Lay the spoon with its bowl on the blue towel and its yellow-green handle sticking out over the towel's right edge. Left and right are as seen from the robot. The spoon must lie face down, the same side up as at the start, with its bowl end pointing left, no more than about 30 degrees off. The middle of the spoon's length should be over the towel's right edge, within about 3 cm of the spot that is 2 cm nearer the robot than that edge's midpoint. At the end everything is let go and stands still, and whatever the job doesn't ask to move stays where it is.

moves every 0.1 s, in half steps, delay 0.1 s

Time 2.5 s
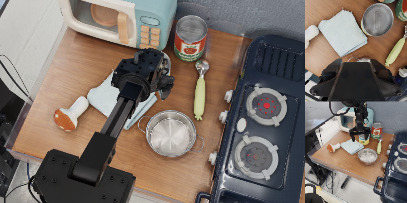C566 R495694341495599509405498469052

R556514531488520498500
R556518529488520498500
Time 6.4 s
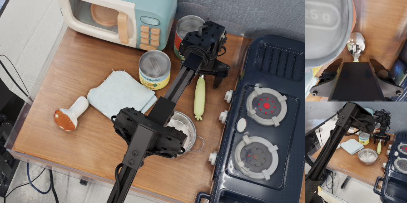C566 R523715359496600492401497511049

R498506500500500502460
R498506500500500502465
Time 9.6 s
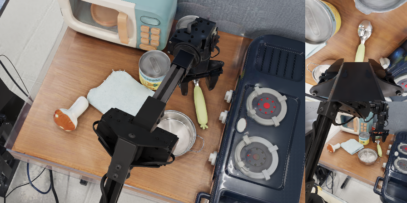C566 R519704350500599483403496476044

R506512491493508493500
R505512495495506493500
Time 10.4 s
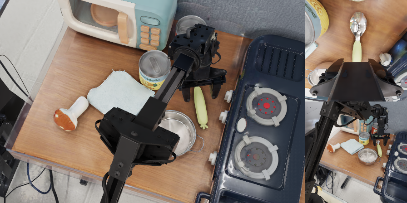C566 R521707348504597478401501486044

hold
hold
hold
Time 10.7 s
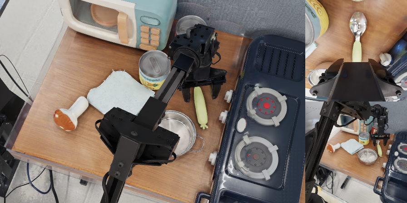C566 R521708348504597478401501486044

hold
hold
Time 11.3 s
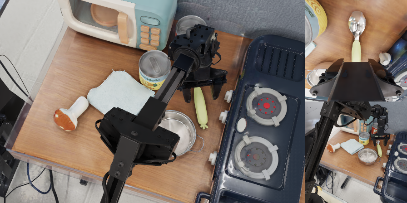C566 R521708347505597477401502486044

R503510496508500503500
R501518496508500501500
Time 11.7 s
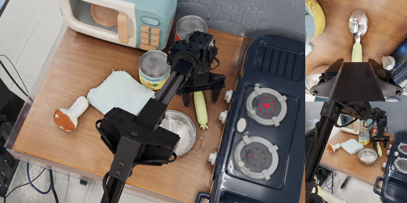C566 R521712347505598479401502485044

R500510498506502503500
R498512498505502505500
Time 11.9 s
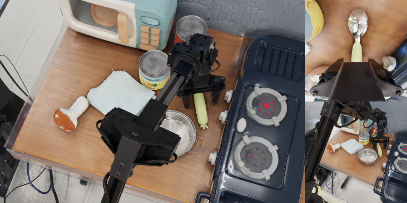C566 R521713346505598479401502485044

R501512496
R501514496
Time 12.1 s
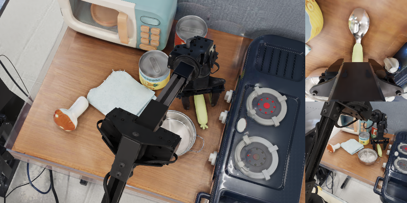C566 R521714346504598480401502486044

R500514498
R500506498502502502460
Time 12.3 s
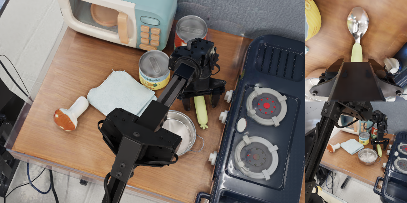C566 R521714346505598481401502486044

R498502500504502503460
R498502500502500502468
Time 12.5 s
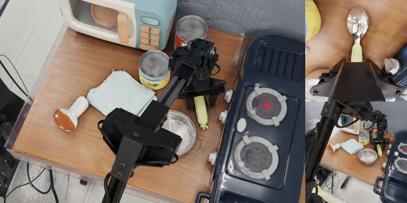C566 R521715346505598481401502486033

R500500500502500502481
R498502500502502502481
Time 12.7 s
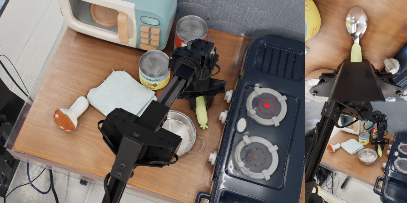C566 R522715346505598481401502486021

R500502500502502502481
hold
hold
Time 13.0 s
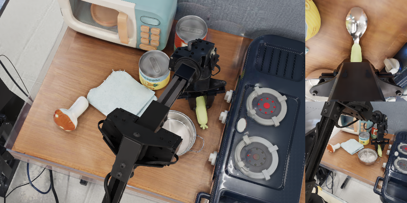C566 R522715346504598482401502487021

hold
hold
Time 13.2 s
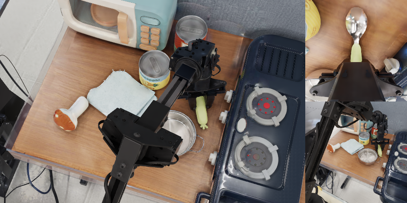C566 R522715346504598482401502487021

R500500500502500500514
R500500500502500500511
R500502498500500500509
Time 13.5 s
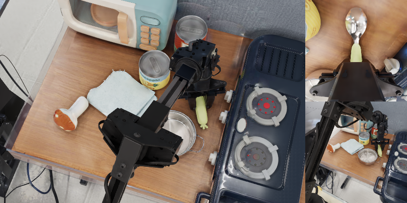C566 R521715346503598482401501487025

hold
hold
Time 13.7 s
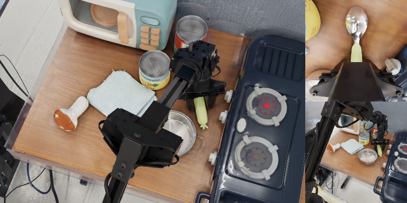C566 R521715346503598483401501487029

hold
R500504498
R502508498500500502500
R503506496500500502472
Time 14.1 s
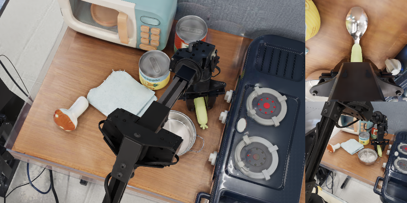C566 R521715346503598483401501487029

R502504498500502502472
R502504500500500500481
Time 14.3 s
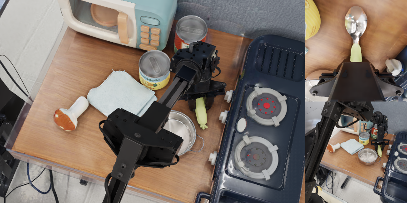C566 R521716346503598483401500487021

R502502498500500500481
R500502500500500500481
R500502500
R500502500
R500502498
hold
R504472501
R508442501502500498490
R508416503502490498490
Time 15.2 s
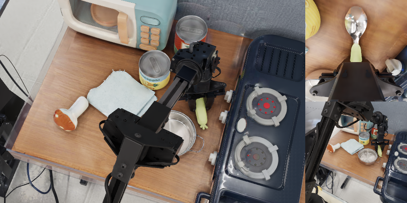C566 R521715345502598482401500487021

R505398505502480498490
R499414508503472496490
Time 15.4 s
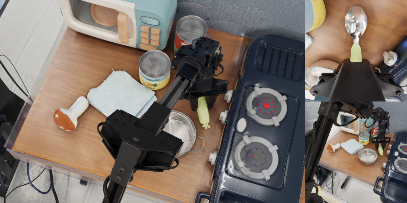C566 R522708344501598480402498482021

R493438507501466494490
R486456502497464495490
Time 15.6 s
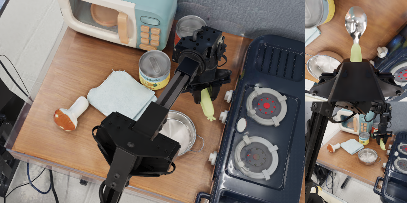C566 R523701344503598482404498473021

R480462499494464497490
R472466498494462497490
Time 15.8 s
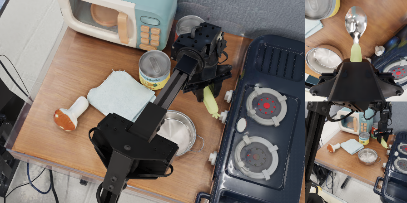C566 R523698344506598482408499462021

R468470499494460497490
R466476499494460497490
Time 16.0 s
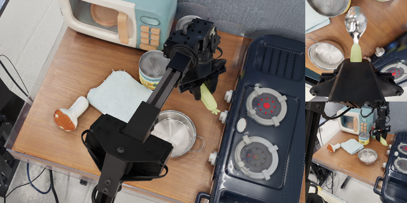C566 R520696344509598481414498450021

R464482500496462497490
R463488502496462497490
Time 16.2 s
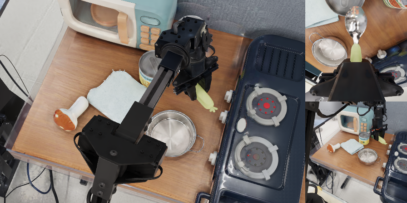C566 R517694344511597480421496439021

R463490502497462495490
R463494502497460495490
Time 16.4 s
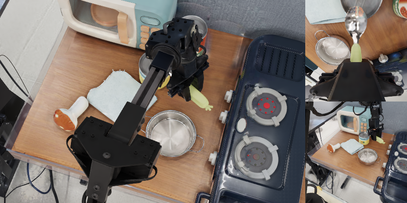C566 R514694343513597480429495429021

R463498502496460497490
R463500502496460497490
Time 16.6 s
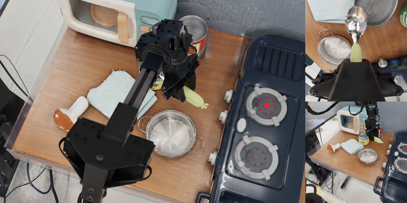C566 R511695344516597480439494421021

R465502501497462495490
R465502501497462495490
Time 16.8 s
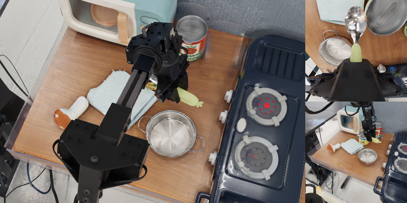C566 R508696343519596481450493414021

R465504501496462497490
R467506501496460497490
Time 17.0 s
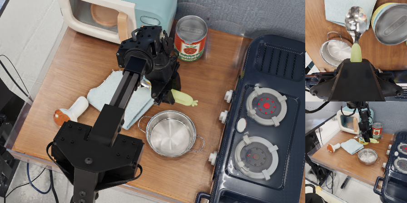C566 R505697343522596482461492408021

R467508503496460497490
R469510501496462497490
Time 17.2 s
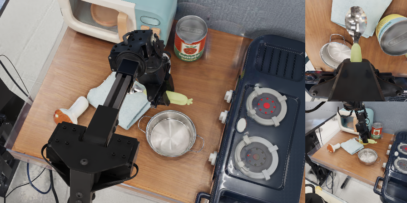C566 R503699343523596483471490405021

R473508502498464498490
R482502501498476498490
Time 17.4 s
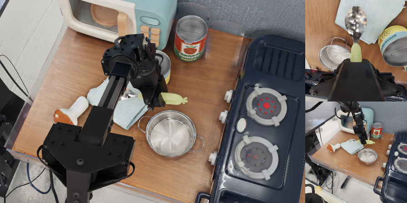C566 R500701343525596485486489402021

R488502502498482498490
R490504500498484498490
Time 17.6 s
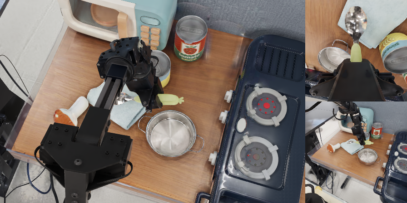C566 R499702343526596486493488401021

R490506500499484496490
R488506500498484498490
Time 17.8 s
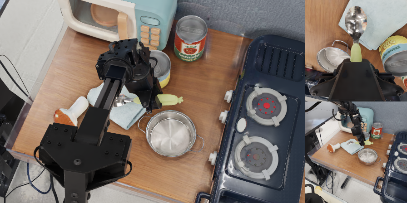C566 R498703343527595487497487401021

R488508502498484498490
R489506502498484498490
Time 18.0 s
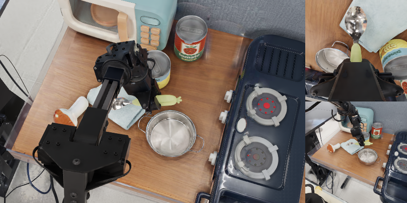C566 R498704343528595488501487401021

R492502501498488498490
R494498501498494498490
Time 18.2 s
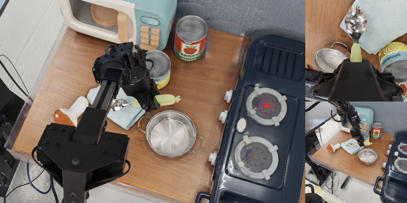C566 R497705343528595489505487401021

R496496501
R496496501
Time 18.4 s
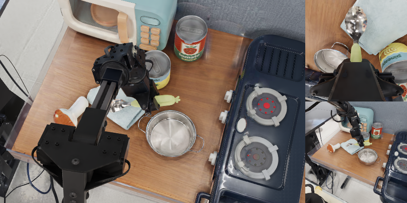C566 R497705343528595489505487401021

R496496501
R496496501
R496496501
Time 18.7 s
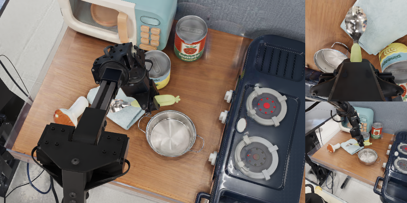C566 R497705343529595489506487401021

R496496501
hold
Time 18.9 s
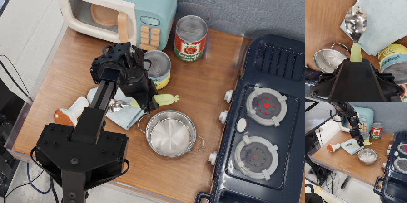C566 R497705344529595489507486401021

hold
hold
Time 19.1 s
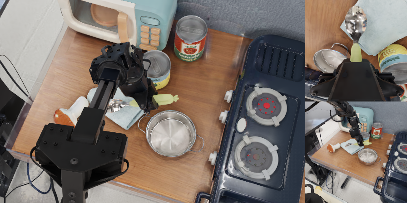C566 R496705344529595489507486401020

hold
R500508500
R500516500
R500518500498498498490
R500518500
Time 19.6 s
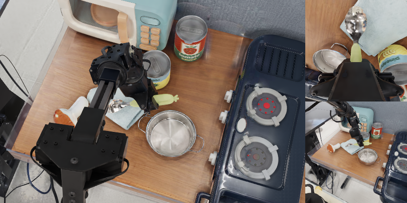C566 R497705344530595489508486401020

R500518498
R500518498
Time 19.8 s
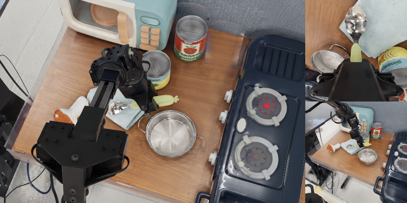C566 R497707344531595489509486401020

R500514498
R500508500
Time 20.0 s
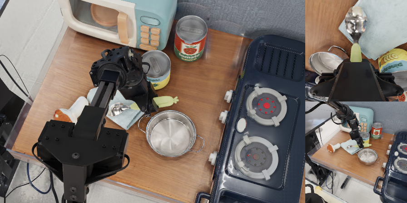C566 R497708344531595489510485402020

hold
hold
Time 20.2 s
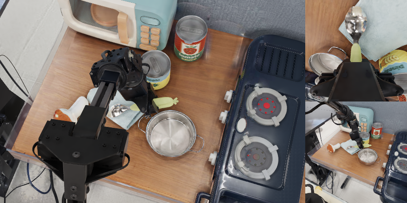C566 R497709343531595489510485402020

hold
hold
R500500500500502500514
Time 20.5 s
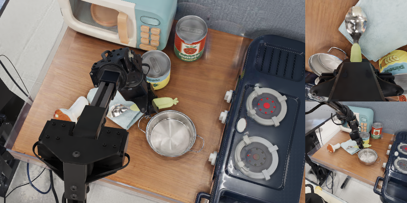C566 R497709344531595489510485402020

R500500500500502500508
R500502500500500500506
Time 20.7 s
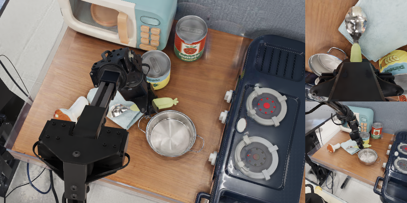C566 R497709343531595489509485402024

hold
hold
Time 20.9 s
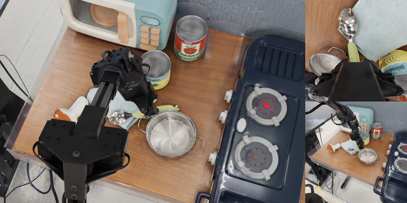C566 R497709344531595489509485402027

hold
R498482502
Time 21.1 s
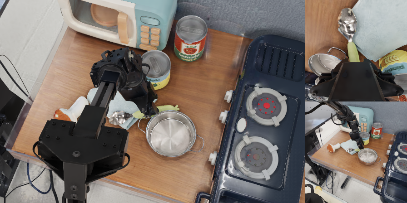C566 R497709344531595489509485402027

R494464501
R491440505500500500510
R487422506502502500510
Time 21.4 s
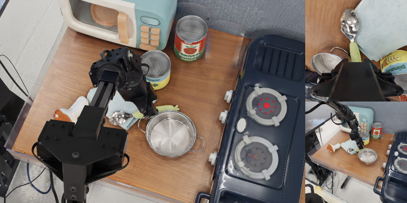C566 R496707342531594486508483402029

R484410512504500501522
R482408511504500503518
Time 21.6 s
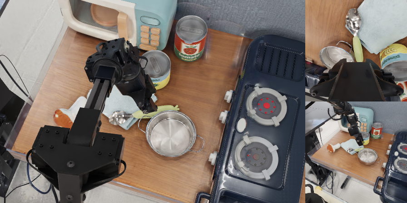C566 R496700343532594485508482402038

R486442510504500503510
R493476505
